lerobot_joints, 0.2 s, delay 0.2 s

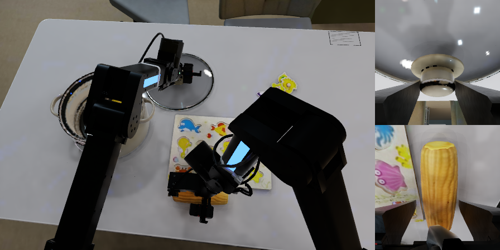R joints 47 127 44 9 -6 -38, 209 18 33, 6 33 -94, -99 13 -1, 69. L joints -17 160 116 -6 -3 -7, 607 74 51, 60 -10 -79, 17 99 0, 43. Camera -1 0 850, 46 5 -89, -1 -100 -6
{"right_j1.pos": 46.5, "right_j2.pos": 126.5, "right_j3.pos": 44.0, "right_j4.pos": 9.4, "right_j5.pos": -6.4, "right_j6.pos": -38.3, "right_grip.pos": 82, "left_j1.pos": -17.4, "left_j2.pos": 159.6, "left_j3.pos": 116.4, "left_j4.pos": -6.3, "left_j5.pos": -2.8, "left_j6.pos": -7.3, "left_grip.pos": 52}

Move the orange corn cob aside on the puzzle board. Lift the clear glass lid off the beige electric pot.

{"right_j1.pos": 47.3, "right_j2.pos": 116.5, "right_j3.pos": 43.5, "right_j4.pos": -0.7, "right_j5.pos": -7.2, "right_j6.pos": -37.7, "right_grip.pos": 83, "left_j1.pos": -17.4, "left_j2.pos": 160.9, "left_j3.pos": 116.9, "left_j4.pos": -5.3, "left_j5.pos": -2.8, "left_j6.pos": -7.3, "left_grip.pos": 77}
